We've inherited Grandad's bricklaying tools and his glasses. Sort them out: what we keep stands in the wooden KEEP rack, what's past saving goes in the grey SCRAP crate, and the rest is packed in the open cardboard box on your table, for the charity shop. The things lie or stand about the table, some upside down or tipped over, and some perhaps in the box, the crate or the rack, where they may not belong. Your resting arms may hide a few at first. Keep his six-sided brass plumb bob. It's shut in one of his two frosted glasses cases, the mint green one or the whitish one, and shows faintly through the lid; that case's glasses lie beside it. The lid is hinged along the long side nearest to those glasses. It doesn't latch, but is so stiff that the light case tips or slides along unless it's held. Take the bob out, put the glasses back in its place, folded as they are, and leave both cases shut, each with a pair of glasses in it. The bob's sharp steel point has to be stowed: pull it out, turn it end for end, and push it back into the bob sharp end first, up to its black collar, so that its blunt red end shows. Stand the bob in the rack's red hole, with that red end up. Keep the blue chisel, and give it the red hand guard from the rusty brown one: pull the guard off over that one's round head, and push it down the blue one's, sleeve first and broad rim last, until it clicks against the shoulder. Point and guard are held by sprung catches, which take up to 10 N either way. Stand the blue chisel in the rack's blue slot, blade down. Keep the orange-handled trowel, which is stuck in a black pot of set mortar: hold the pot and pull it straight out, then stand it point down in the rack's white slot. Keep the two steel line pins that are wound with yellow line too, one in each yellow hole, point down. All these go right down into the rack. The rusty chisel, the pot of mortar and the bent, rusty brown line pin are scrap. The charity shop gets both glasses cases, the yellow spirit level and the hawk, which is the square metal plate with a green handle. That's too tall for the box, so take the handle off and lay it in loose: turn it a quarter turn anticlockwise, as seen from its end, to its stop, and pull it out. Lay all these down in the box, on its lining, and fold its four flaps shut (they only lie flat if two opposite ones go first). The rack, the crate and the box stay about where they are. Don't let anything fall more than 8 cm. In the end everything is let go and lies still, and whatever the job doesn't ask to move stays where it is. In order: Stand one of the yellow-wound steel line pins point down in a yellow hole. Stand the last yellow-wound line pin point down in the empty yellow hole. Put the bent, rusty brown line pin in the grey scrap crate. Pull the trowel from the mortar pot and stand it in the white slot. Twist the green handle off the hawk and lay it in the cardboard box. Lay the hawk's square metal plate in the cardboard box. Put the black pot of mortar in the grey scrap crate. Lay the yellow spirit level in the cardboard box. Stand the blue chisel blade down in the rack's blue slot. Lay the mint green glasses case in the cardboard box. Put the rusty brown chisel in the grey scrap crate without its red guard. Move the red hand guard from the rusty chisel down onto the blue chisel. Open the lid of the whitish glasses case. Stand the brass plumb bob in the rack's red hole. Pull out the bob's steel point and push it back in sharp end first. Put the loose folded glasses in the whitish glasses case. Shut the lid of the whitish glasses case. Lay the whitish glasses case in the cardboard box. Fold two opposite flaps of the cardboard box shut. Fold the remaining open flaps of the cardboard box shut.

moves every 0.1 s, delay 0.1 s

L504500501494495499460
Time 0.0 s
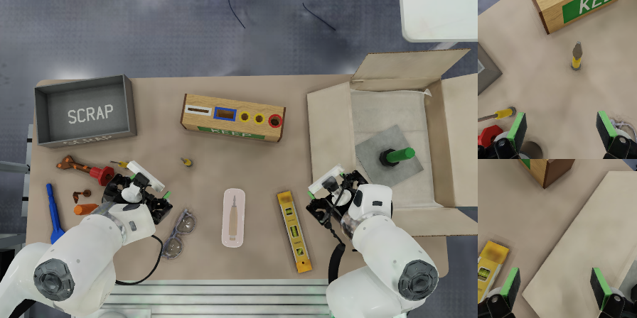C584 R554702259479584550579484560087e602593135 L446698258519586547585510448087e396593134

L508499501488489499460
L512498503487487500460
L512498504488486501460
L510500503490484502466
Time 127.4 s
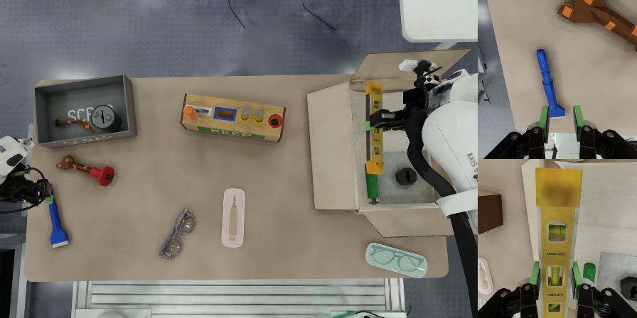C584 R582689292465594502593535496039e602603175 L370707246507594466598499518034e393596162

R510526516500504505490 L486521475496492500500
R506529511500503505490 L493511488498496500500
R499529503501503504490 L500502498
R497532500501503504490 L502499502
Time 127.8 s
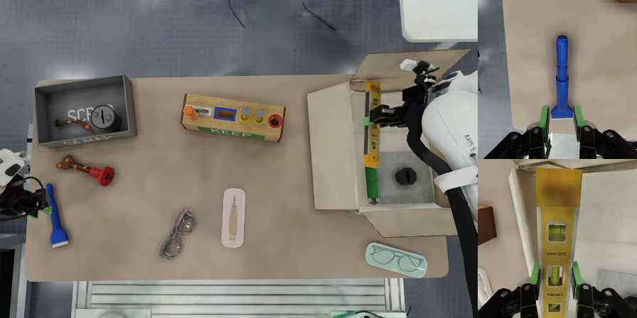C584 R585701296459591503591542491039e603606180 L366712239510593464597500525034e392596162

R499522500501502503490
R499515501
R499513501
R499518500
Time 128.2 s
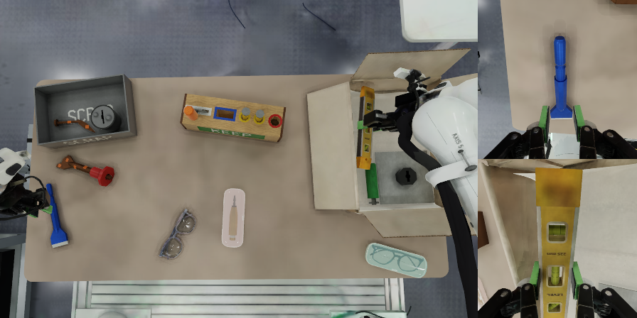C584 R585709295456590504589544490039e603607182 L366712239510593463597500525034e392596162

R499516501
R499510501
R499507500
R500507500
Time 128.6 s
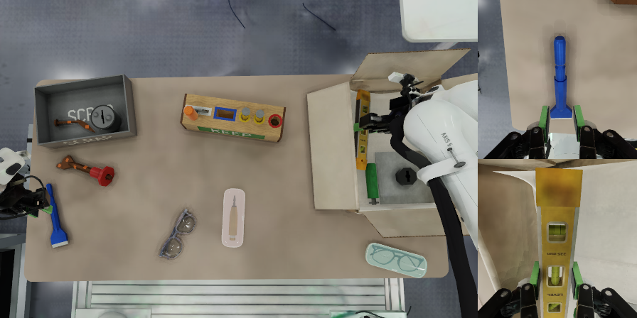C584 R585715296456590504589544490039e603608184 L366712239510592463597500525034e392596162

R500507500
R499506501
R499507501
R499505501
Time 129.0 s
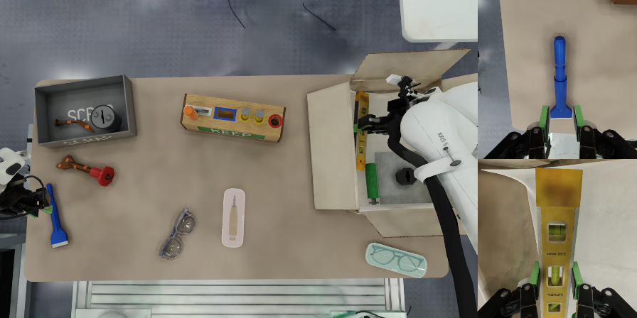C584 R585718295456590504589544490039e603609185 L366712239510592463597500525034e392596162

hold
hold
hold
hold
hold
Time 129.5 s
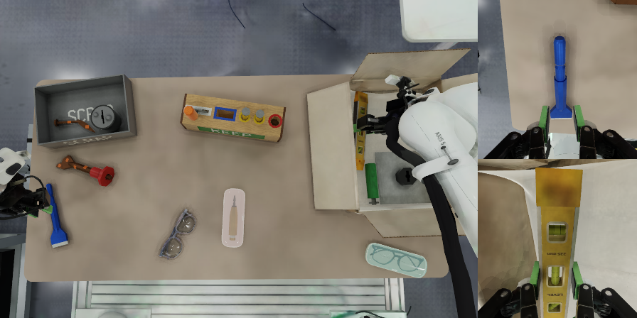C584 R585719296456590504589544490039e603609186 L366712239510592463597500525034e392596162

hold
hold
hold
hold
R500500500500500500514 L500510499
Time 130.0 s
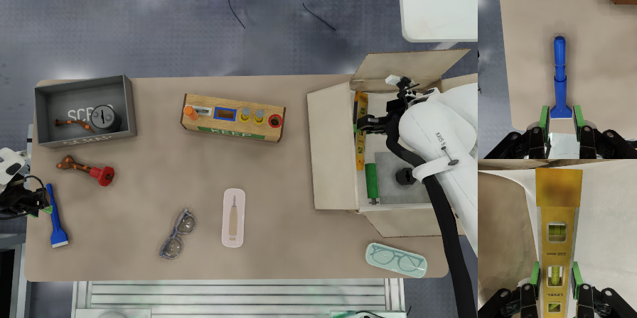C584 R585719296456590504589544490039e603609186 L366712239510592463597500525034e392596163

R500500500500500500509 L501520498
R503485499500500500509 L501522498
R506471499 L501516499
R507467498 L500508500
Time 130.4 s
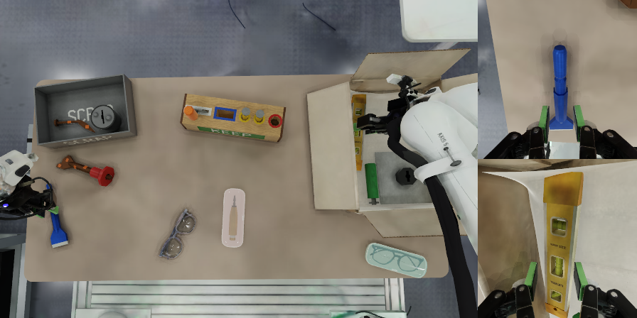C584 R585715296456590505589544490048e603608184 L367719238510592463597500525034e392596165

R507472494498502499531 L501510499
R507474491498503498531 L501512499
R507474490499503498529 L500511499
R506477481499506497519 L500505500501500500466
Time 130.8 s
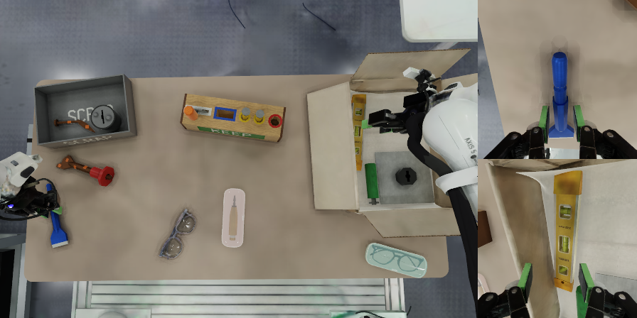C584 R588700293457590506589543487069e604603176 L367724238510592463597500525034e392597167

R505485474498509495510 L500501500501500500466
R505483469499510494500 L500500500500500500469
R504486479499507496500 L500500499500500500479
R506488480499507497500 L500500499500500500482
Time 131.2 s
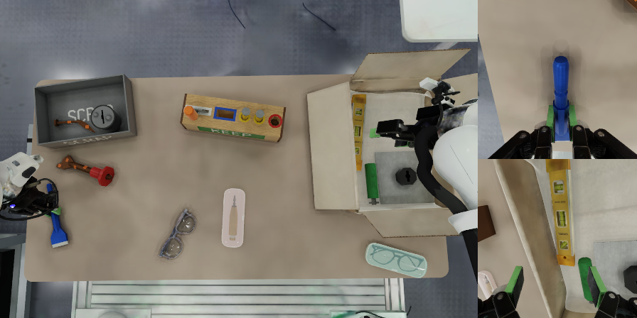C584 R590692283463592510589538475080e604598163 L367724238510592463597500525019e391597167

R506488478498509496500 L500500499500501500482
R506480470499510495500 L500500499500501500482
R503485478500507496500
R505489480499507496500
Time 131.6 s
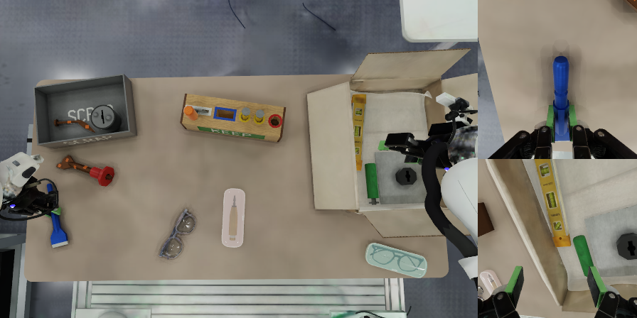C584 R592686274468594513587534465080e604595151 L367724238510592463597499525019e392597167

R506489478498510496500
R506479470499511495500
R504484477500507497500
R505489480499506496500
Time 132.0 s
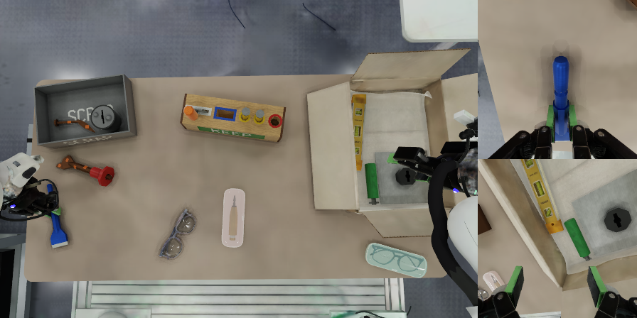C584 R594678263475596516583530453080e604593136 L367724238510592463597500525019e392597167

R507488479498509496500
R506479470498511495500
R504484477499507497500
R505488480499507496500
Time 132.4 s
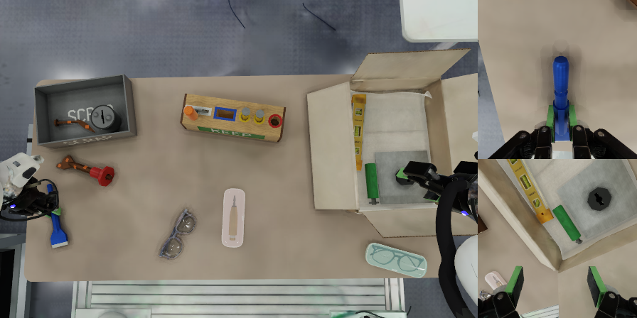C584 R596671254482597517578525442080e603595124 L367724238510592463597500524019e392597167

R507487479498509496500
R506479469499510495500
R504484477499507497500
R505489480499507496500
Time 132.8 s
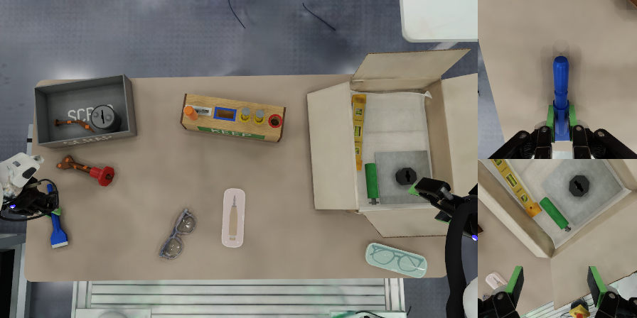C584 R597665244488598518571521433080e601597113 L367724238510592463597500524019e392597167

R507486479498510496500
R507478470499511495500
R504484477499507496500
R505489480498507496500
